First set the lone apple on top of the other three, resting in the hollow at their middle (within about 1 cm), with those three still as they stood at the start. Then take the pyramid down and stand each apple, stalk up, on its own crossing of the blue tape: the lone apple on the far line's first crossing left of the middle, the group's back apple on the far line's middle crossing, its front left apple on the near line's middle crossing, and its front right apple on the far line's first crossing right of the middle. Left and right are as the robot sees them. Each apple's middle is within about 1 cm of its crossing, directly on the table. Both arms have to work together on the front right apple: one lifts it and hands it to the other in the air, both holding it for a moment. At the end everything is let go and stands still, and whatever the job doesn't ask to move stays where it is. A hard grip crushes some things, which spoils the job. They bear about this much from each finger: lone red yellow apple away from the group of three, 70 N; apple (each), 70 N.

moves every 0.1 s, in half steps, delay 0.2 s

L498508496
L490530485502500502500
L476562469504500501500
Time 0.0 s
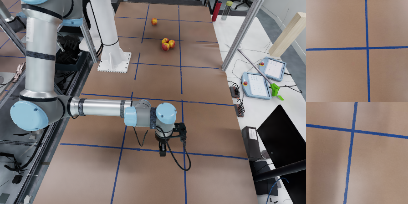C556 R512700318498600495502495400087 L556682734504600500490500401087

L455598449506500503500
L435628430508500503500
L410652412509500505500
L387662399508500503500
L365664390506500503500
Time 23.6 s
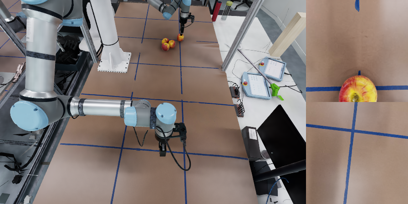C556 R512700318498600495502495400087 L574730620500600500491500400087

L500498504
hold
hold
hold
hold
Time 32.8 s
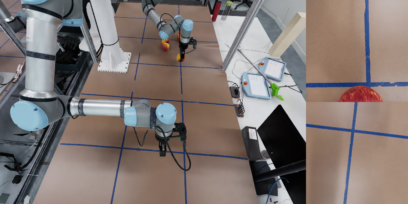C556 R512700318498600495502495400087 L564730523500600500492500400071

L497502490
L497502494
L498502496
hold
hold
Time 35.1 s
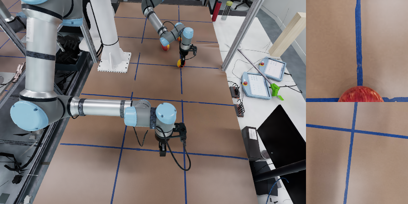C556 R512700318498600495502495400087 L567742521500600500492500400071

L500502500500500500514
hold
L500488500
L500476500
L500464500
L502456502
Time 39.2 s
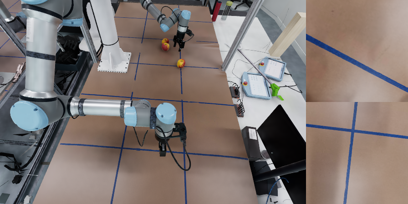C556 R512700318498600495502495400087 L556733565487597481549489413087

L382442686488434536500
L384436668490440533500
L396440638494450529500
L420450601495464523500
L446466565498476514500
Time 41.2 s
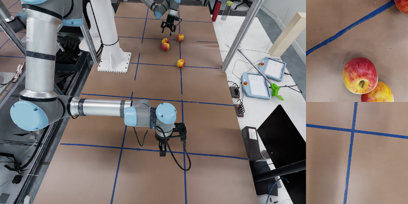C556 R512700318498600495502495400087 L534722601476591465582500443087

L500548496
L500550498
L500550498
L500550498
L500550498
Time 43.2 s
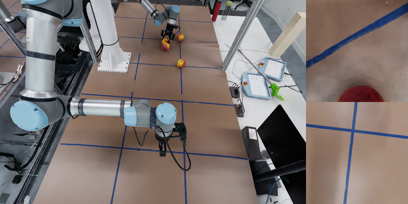C556 R512700318498600495502495400087 L534743600476591465582500443073

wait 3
L500490498
L500478498
L500466498
L500456500
L500454500
L500452500
L500462500
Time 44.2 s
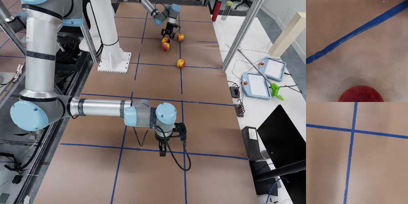C556 R512700318498600495502495400087 L534739600476591465582500443073

L498462500
L498460502
L498456502
L500454502
L500452500
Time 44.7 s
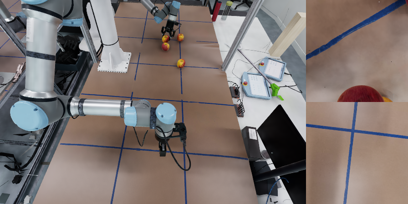C556 R512700318498600495502495400087 L534732600476591465582500443073

L500452500
L500462500
L500460500
L500460500
L500456500
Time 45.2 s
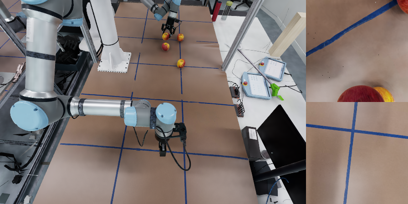C556 R512700318498600495502495400087 L534726600476591465582500443073

L500454500
L500452500
L498452502
L498462502
L498472502
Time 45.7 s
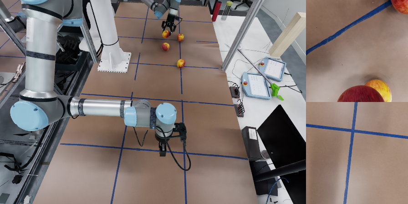C556 R512700318498600495502495400087 L534719600476591465582500443073

L500484500
L500492500
L500496500
hold
hold
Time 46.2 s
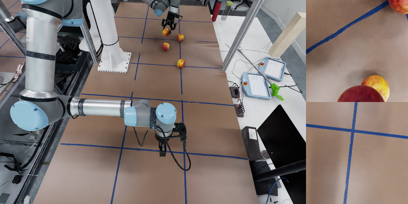C556 R512700318498600495502495400087 L534716600476591465582500443073

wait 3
L490508483502500500490
L464528436504502500490
L417554367508504499490
L359576290510506499490
L374564314508504499490
L324568270506504499490
L361546326
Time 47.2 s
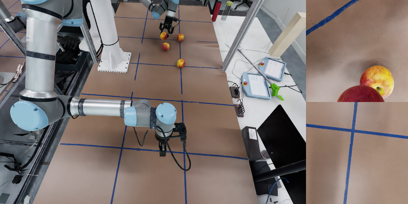C556 R512700318498600495502495400087 L524722584476592469581502442073

L310546286500502498490
L349530338
L300524305496500499490
L344514352
L310506332494496501490
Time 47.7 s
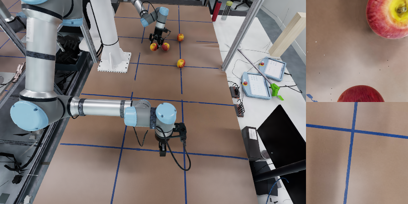C556 R512700318498600495502495400087 L500729555476592470581502441073

L302496337492496503490
L341494373492496503490
L366490398494496503490
L413492436
L447494460
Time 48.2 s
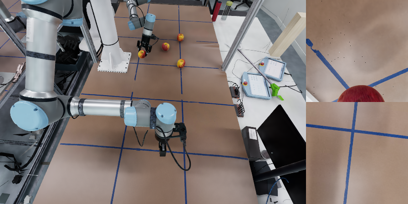C556 R512700318498600495502495400087 L474730533476591467582500442073

L471496477
L484498488
L493498493
L495498495
L498498496
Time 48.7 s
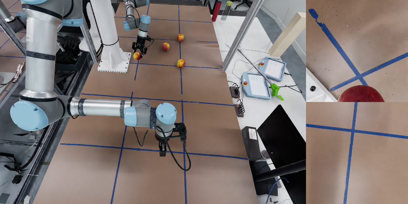C556 R512700318498600495502495400087 L467729529476591466582500443073

hold
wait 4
L500512500
L500524500
L500536500
L500546500
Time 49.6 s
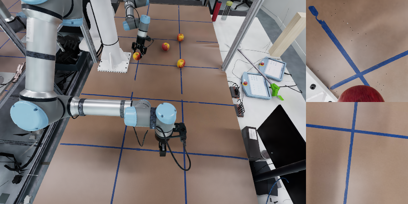C556 R512700318498600495502495400087 L467730528476591466582500443073

L500550498
L498552498
L498548498
L498544498
L500540498
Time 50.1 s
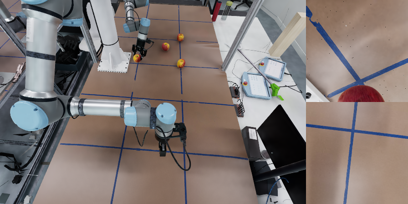C556 R512700318498600495502495400087 L467736528476591466582500443073

L500532500
L500526500
L500520500500500500515
L500516500500500500515
L500510500500500500515
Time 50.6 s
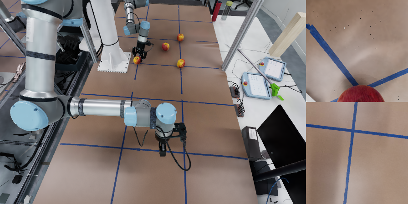C556 R512700318498600495502495400087 L467741528476591466582500443073

L500508500500500500515
L500504500500500500512
L500504500
L500492500
L500478500
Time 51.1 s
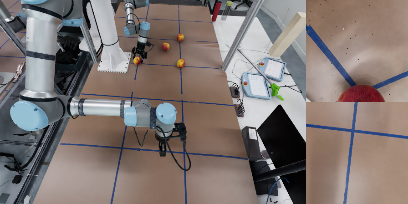C556 R512700318498600495502495400087 L467742528476591466582500443087

L500466500
L500456500
L500456502
L502454504
L502454504
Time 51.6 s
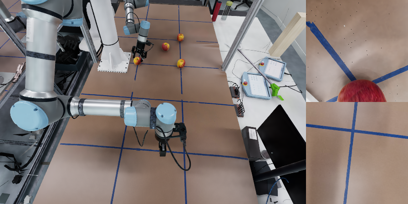C556 R512700318498600495502495400087 L467738527476591465582500443087

L502452504
L502452504
L502456504
L502468504
L502478504
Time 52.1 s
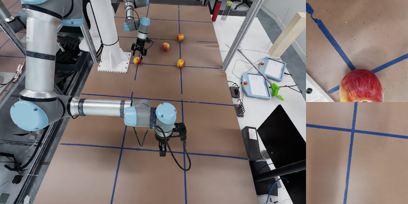C556 R512700318498600495502495400087 L467732527476591465582500443087

L500488504
L500494504
L500496504
L502498504
L502498504
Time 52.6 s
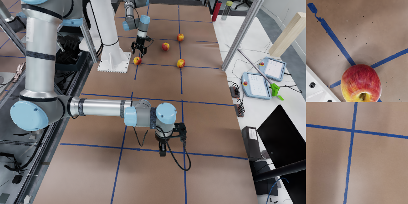C556 R512700318498600495502495400087 L466729527476591465582500443087

hold
hold
hold
hold
hold
